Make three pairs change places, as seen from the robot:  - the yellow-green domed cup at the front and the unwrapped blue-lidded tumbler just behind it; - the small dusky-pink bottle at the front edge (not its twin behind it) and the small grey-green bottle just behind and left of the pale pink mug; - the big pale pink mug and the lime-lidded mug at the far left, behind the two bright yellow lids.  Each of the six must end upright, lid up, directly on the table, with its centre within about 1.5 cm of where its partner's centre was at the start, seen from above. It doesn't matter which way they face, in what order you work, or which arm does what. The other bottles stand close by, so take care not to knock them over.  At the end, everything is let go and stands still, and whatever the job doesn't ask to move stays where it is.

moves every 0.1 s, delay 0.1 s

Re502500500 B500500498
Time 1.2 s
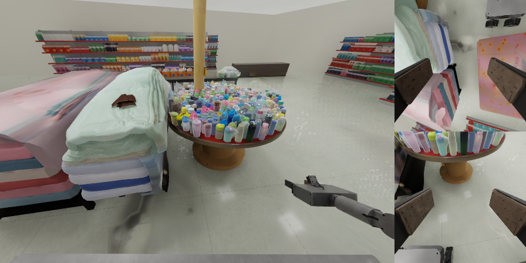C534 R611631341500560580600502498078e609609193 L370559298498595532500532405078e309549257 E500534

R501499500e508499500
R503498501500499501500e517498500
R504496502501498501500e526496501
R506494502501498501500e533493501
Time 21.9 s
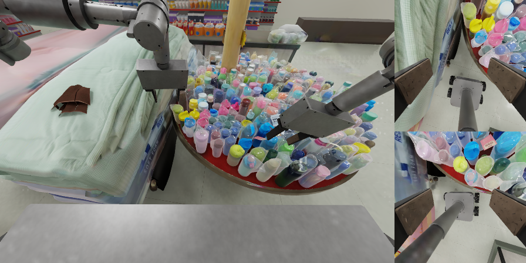C549 R575597325472594518596529496078e669484276 L471584366486594532598508518078e391510333 E500549

B517492505
B516493505
B516493505
B516493505
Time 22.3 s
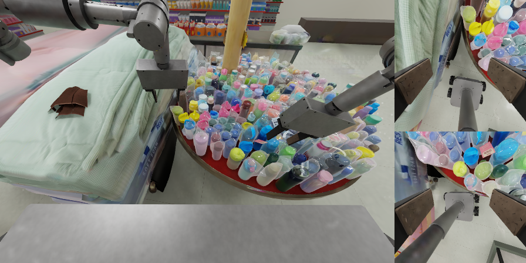C549 R572595327472594519595529495078e665482277 L468582369487594532598508517078e388508338 E500549

B516493505
B517492505
B517492505
B517492505
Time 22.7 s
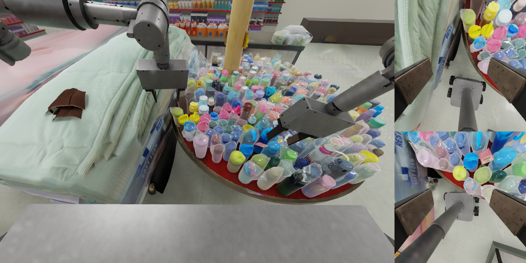C549 R574596329472594518596529496078e668483280 L470583370486594532598508518078e390509338 E500549

B516493505
B516493505
B516493505
B516492505
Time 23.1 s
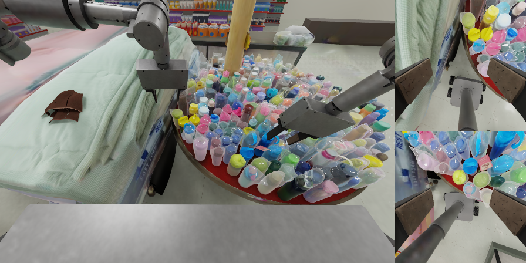C549 R571600322472594518596529496078e665487273 L467587363486594532598508518078e387513330 E500549

B517492505
B517492505
B517493505
B516493505
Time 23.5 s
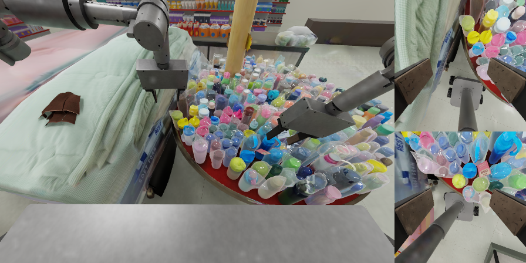C549 R578596324472594518596529496078e672483275 L473583365486594532598508518078e394509332 E500549

B516493505
B516493505
B516492505
B517492505
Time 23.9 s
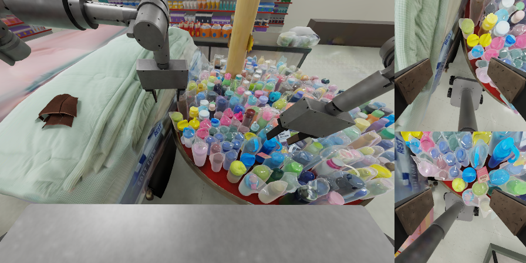C548 R577595327472594519596529495078e671482278 L473582369487594532598508518078e393508337 E500549

B517492506
B517493505
B516493505
B516493505
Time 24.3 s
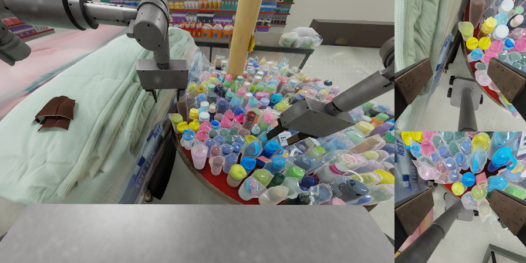C549 R578597325472594519596529495078e671484276 L474584367487594532598508518078e394510335 E500549

B516493505
B516493505
B516492505
B516492505
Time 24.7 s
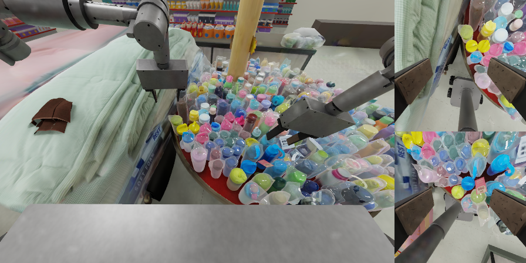C548 R572597327472594519596529495078e665484277 L468583369487594532598508517078e388510338 E500549

B517492505
B517493505
B517493505
B517493505
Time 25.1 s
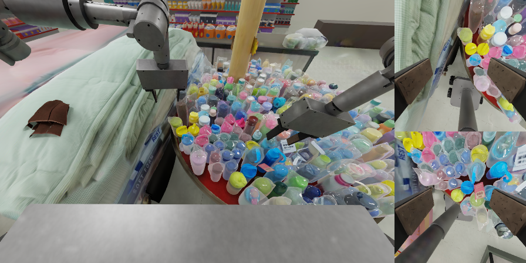C549 R569596322472594519595529494078e662483272 L466582365487594532598508517078e385509334 E500549

B512495504
B507497503
hold
hold
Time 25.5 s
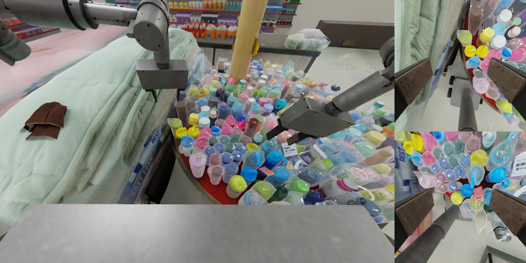C549 R574596325472594519595529494078e667483274 L471583367487594532598508517078e391509337 E500549

hold
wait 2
L503513506498498499500e504505502
L508544522495492497500e513515506
L510579540494486496500e523528509
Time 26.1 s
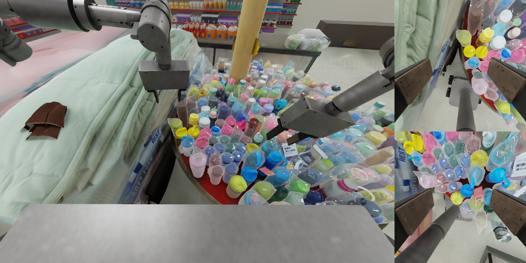C549 R574596324472594519595529494078e667483274 L473590372488595529597506522078e394513338 E500549

L505600551495483496500e529537510
L496603553498483496500e528540508
L490586547502487497500e523536505
L490555529502493499500e514524502
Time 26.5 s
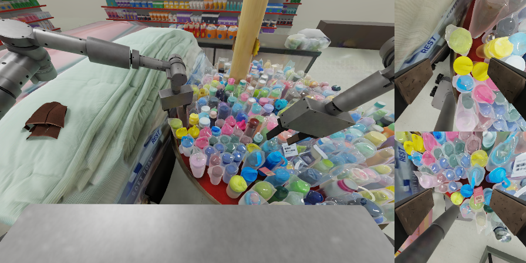C549 R574596324472594519595529494078e667483274 L472631395488597523590501544078e403525341 E500549

L495522509e506510501
L499503501
hold
hold
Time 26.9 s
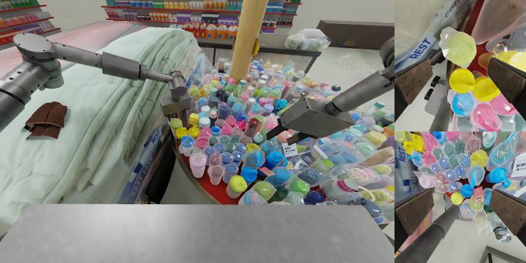C549 R574596324472594519595529494078e667483274 L471637398487596523589501546078e407531341 E500549

hold
L501513501e504508500
L502536501e510521501
L502541499e510523500
L500521498e505512500
L500505499
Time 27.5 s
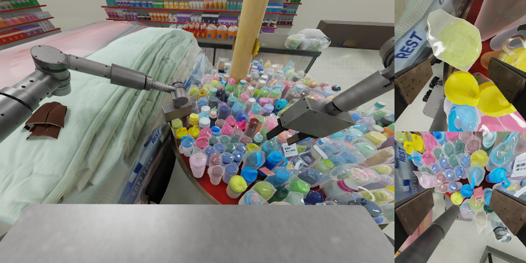C549 R574596324472594519595529494078e667483274 L472649397487597523589501546078e409536341 E500549

hold
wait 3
R501501501500500499500e498499503
R504504504501499496500e493495508
R507509509503498492500e485491515
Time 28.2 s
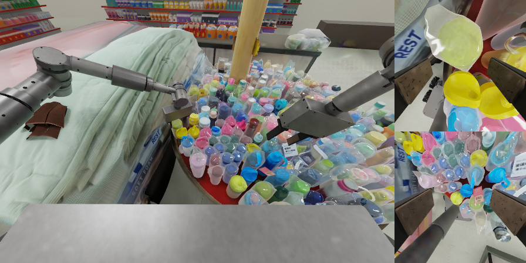C549 R575597325475595519596527495078e665482277 L472649397487596523589501546078e409537341 E500549

R509512514505496489500e478487522
R509514518506494486500e471486528
R507515522507493485500e464487535
R501517524509491485500e459490539
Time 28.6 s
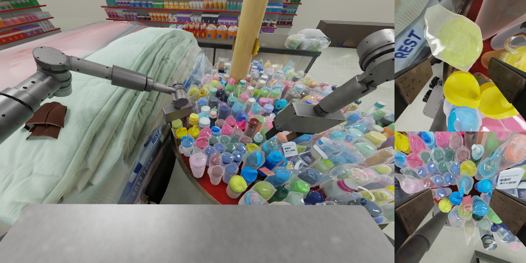C549 R579602333491596527600508504078e654477288 L472649397487596523589501546078e409537341 E500549

R493517526510489486500e453494543
R482519526510487487500e448500545
R470521523511486490500e444507547
R458524518511484493500e442514545
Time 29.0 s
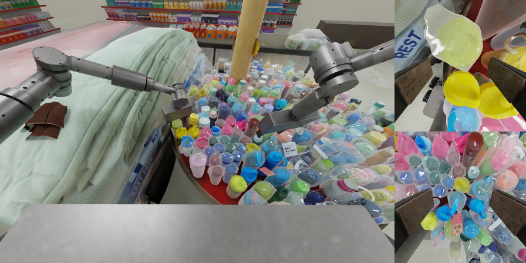C549 R572610344503591542597488520078e633477306 L472649397487596523589501546078e409537341 E500549

R446526510509483497500e442521543
R436528501507483501500e443527539
R431529491506483504500e445532534
R428528481505484506500e448536529
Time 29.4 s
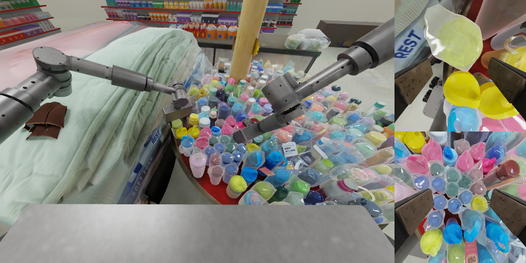C549 R546621347490585552590484542078e610487322 L472649397487596523589501546078e409537341 E500549

R428526473503485508500e452538524
R433523468500487509500e459536517
R442518467499489509500e465532512
R452513469499492508500e472527508
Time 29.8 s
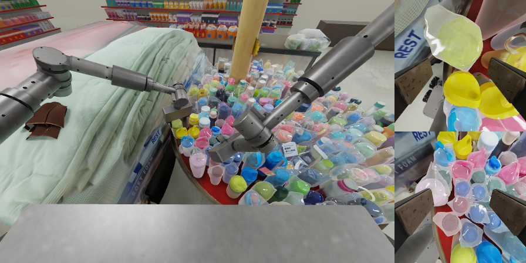C549 R518630335469581550581495558078e593500331 L472649397487596523589501546078e409537341 E500549

R465509475499494506500e479521505
R480505485499496504500e488513503
R492502494e496505501
R498500499
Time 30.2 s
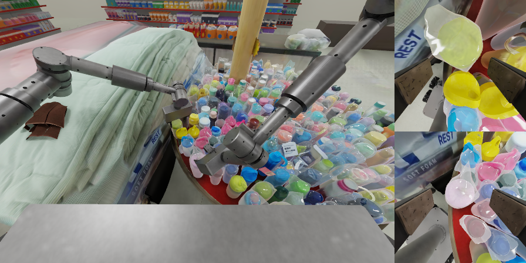C549 R508632328462579548578500563078e586507333 L472649397487596523589501546078e409537341 E500549

hold
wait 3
R499512500e494512503
R499535499e486532507
R500539497e486536507
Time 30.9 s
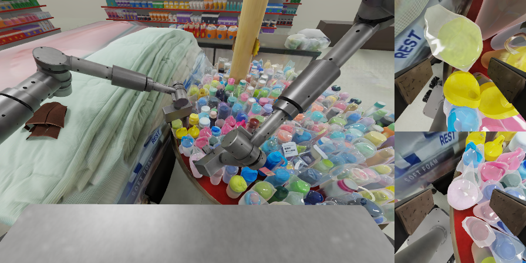C549 R507639328461579548578501562078e584511334 L472649397487596523589501546078e409537341 E500549

R501520497e493519503
R500504499
hold
hold
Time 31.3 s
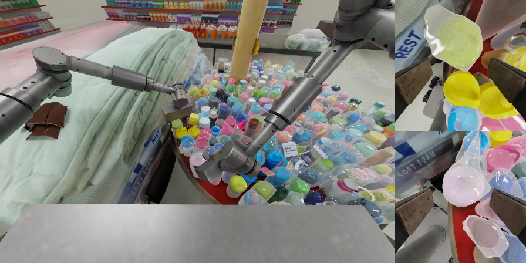C549 R508644327461579547578501563078e582518335 L472649397487596523589501546078e409537341 E500549

hold
R501506501 L499504502
R502511502500501500500 L498508504
R501513501 L499511503
R500514500 L500514500
R500514499 L500514500
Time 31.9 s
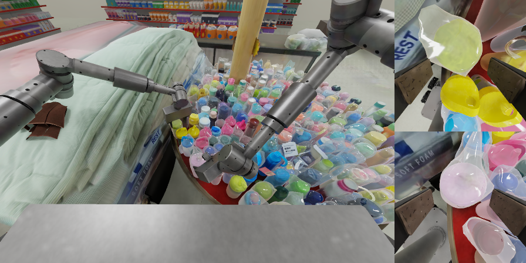C549 R507649328461579548578501562078e581521336 L472652399488596523589500546078e410539341 E500549

R500510500 L500509500
R499507501 L500507500
R498507502 L499508502
R496507505 L496507506
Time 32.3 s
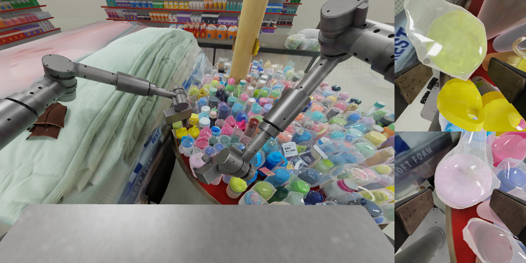C549 R507652329462579548579501562078e580525336 L472656399488596523589500546078e411541341 E500549

R493505509 L495505509
R492504510 L495504511
R496503506 L497503506
R495503505 L496503506
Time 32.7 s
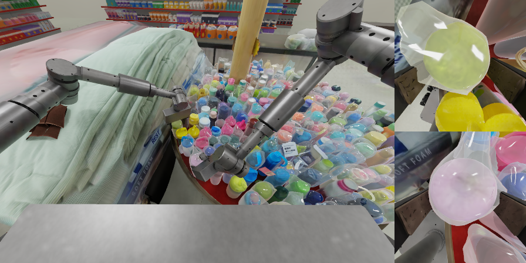C549 R504654332461579548579501562078e579526336 L470657404487596524588500547078e411543341 E500549

R493503508 L495503509
R496502505500500500494 L497502505500499500494
R499501501500500500494 L499501501500499500494
R500500500500500500488 L500501500500500500488
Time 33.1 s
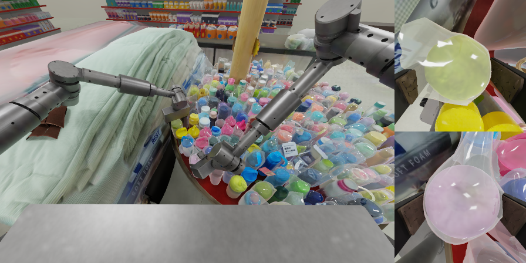C549 R502655335461579548579501562075e579526336 L468658406487596524588500547076e412544341 E500549

R500500500500500500494 L500500500500500500494
R500500499500500500489 L500500499500500500488
R500500500500500500494 L500501500500500500494
R500500500500500500494 L500500500500500500494
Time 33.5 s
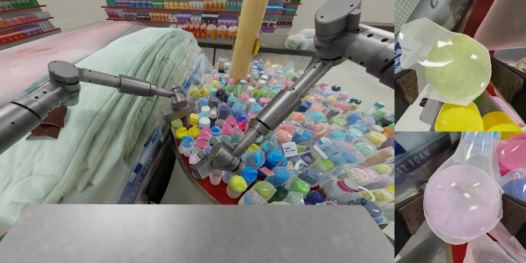C549 R502655335461579548579501562075e579525336 L468658406487596524588500547075e411544341 E500549

R500488500500500500494 L500488500500500500494
R500475500500500500504 L500476500500500500504
R499460501 L500462501
R499449501 L500453502
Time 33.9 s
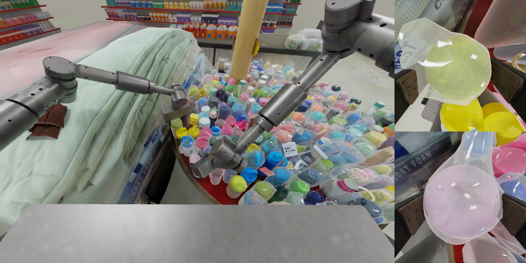C549 R503646334462579548579500562075e581517334 L468650405487597523588501547075e409539341 E500549

R499446502 L500451502
R500445502 L500451501
R500445501 L500451501
R499446502 L500451501
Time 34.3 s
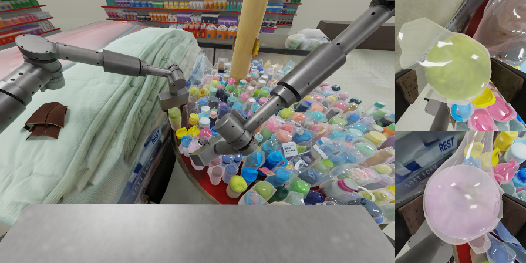C549 R503622334462579548579500562075e588498329 L468629405487596523588501547075e406528341 E500549

R499445502 L500451502
R499445501 L501452502
R499469501 L501472501
R500491501 L501492501
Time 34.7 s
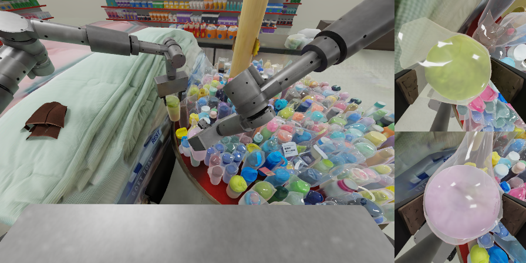C549 R502602335461578548579501562075e596484322 L469611405488596524588500547075e404520340 E500549

L500500500
hold
hold
hold
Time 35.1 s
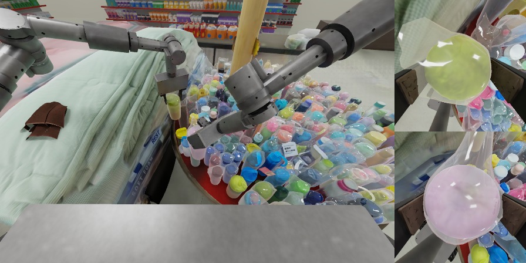C549 R502602334462579548579501562075e598484321 L469611405488596523588500547075e403519340 E500549

hold
R500500502e501501501
R501499508e507503503
R503497516499500499500e515506505
R505495524e523509506
R508494531498500500500e530511507
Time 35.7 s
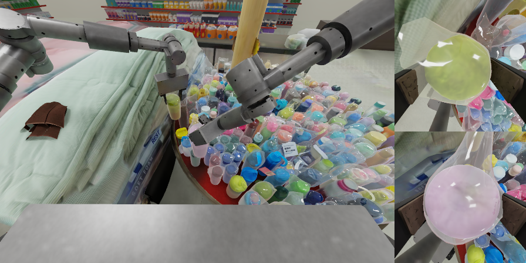C549 R504602340463580547578500563075e604486323 L469611405488596523588500547075e403519340 E500549

R512493537e536513506
R517493543498500501500e539515504
R522493546e541515502
R527492549e540515499
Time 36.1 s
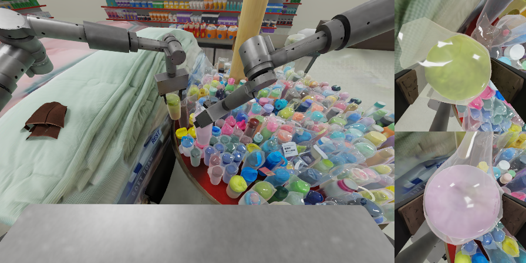C549 R511599358462581544576501564075e618492324 L469611405488596523588500547075e403519340 E500549

R531493550e539515497
R535494549e538514494
R537495545500501501500e535512492
R536495541502502502500e530510491
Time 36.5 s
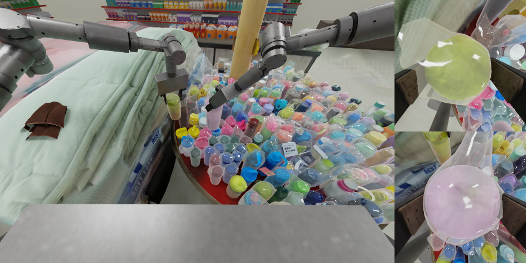C549 R525596378461581545576501565075e633497323 L469611405488596523588500547075e403519340 E500549

R532496533e524508492
R525498524501501500500e517506494
R515499514e510504496
R506499505e504501498
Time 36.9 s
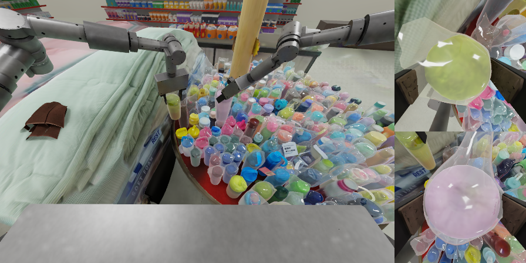C549 R535595389461580547577501563075e641500320 L469611405488596523588500547075e403519340 E500549

hold
hold
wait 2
L507499494500502500500e501498500
L527499476500507499500e507494498
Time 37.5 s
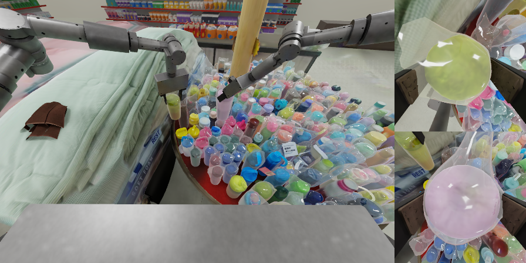C549 R536595389461579547578501563075e642500320 L469612404488596523589500546075e405518339 E500549

L549499453501512499500e514488497
L561498431501517499500e521484495
L561499414501521499500e523480492
L551501405501522500500e525479491
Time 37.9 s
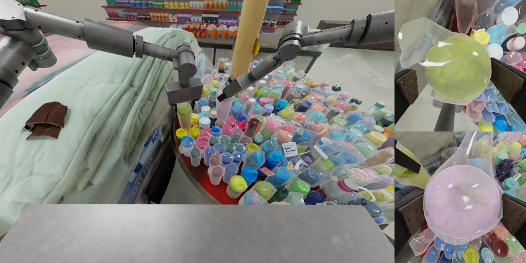C549 R536595389461579547578501563075e642500320 L492612376495596526597499524075e411513337 E500549

L537504404500521501500e525480490
L522506413499518501500e522482490
L509505432500514501500e516486491
L503503459500508501500e511492494
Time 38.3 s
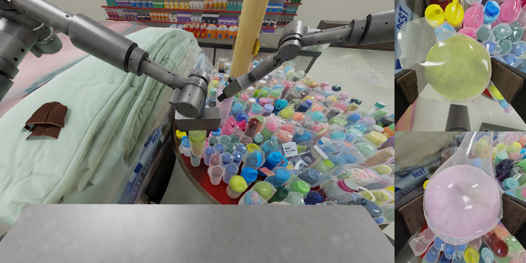C549 R536595389461579547578501563075e642500320 L503614338501597526600500497075e419506334 E500549

L501501486500503501500e505497498
hold
hold
hold
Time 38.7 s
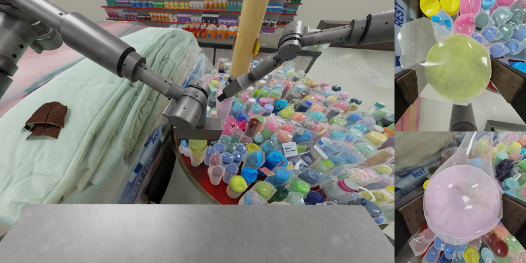C549 R536595389461579547578501563075e641501321 L503614335501597526600501494075e421504333 E500549

hold
R494501504e495502504
R480500514502499500500e483506513
R461501524503498499500e467512522
R443504530503498499500e451520530
R428507529503498500500e439527531
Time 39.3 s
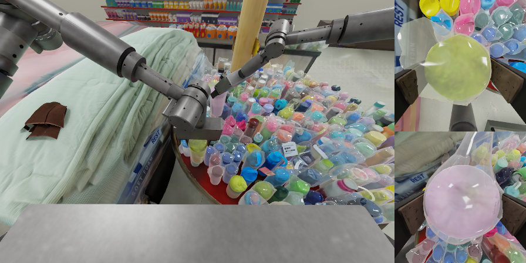C549 R521594400461578550577498564075e628506328 L503614335501597526600501494075e421504333 E500549

R419512523e430532527
R417519514e426536521
R418524504498499501500e427538512
R426527495497500501500e433537504
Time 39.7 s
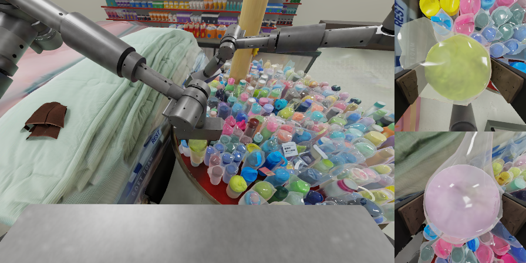C549 R487600409460577550576498565075e600519337 L503614335501597526600501494075e421504333 E500549

R439528490497501500500e442533498
R455524488497501500500e456525495
R474516490e474515496
R491507495e491506498
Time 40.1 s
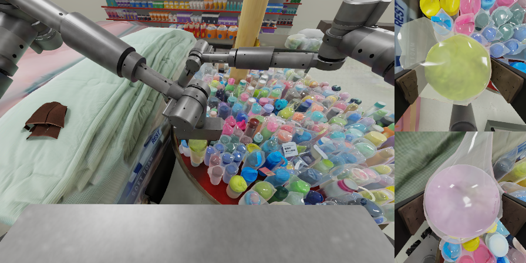C549 R467610404460579547577500564075e581530337 L503614335501597526600501495075e421504333 E500549

R498502499
hold
hold
hold
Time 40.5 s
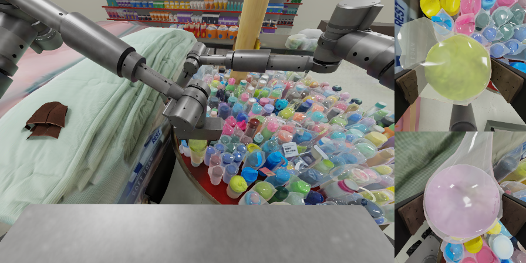C549 R467611405461579547577500564075e580531337 L503614335501597526600501494075e422504333 E500549

hold
R501506500 L500506500
R502512500 L501512501
R502514499 L501513500
R502514499 L501514500
R502514500499500500500 L501514500
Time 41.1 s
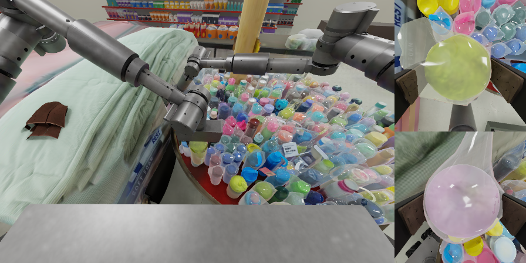C549 R468615405460578548577500564075e580533337 L504619335501596526600500494075e423506333 E500549

R502514500 L500514500
R502514499 L501514500
R501509499 L501509500
R501509500 L500509500
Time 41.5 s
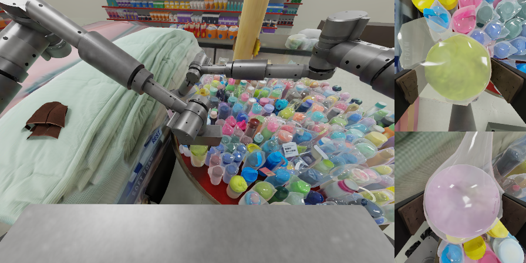C549 R469621405461579547577501564075e580536337 L504624335501596526600501494075e425509334 E500549

R500513500 L500513500
R500514500 L500515499
R500515500 L499514499
R500514500 L499514500
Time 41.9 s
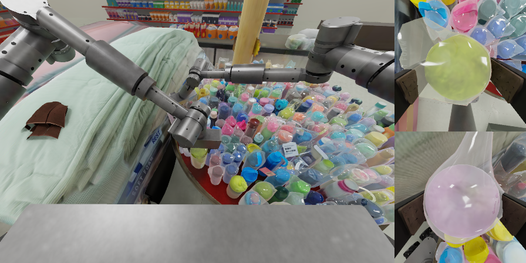C549 R468625405460579547577501564075e579539337 L504630335501596526600500494075e426512334 E500549

R500514499 L500514500
R500514499 L500514500
R500509499 L500509500
R500509500 L500509500
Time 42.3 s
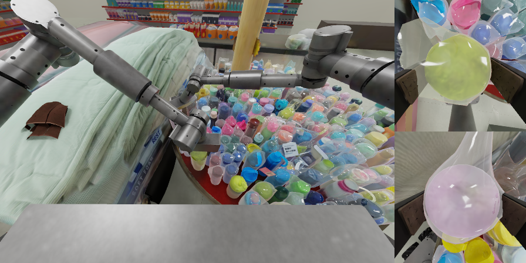C549 R469631404461579547577501564075e578542336 L504635335501596526600501494075e428515335 E500549

R500512500 L500512499
R500514499 L500514499
R500515499 L499515500
R500515500 L499514500
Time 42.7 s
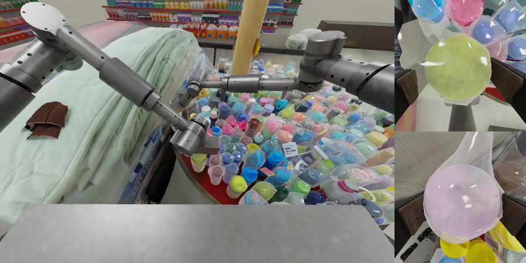C549 R468636405460579547577501564075e577545336 L504640335501596526600500494075e429518335 E500549

R500515500 L500514500
R500514499 L500514499
R500508499 L500509499
R500508500 L500509500
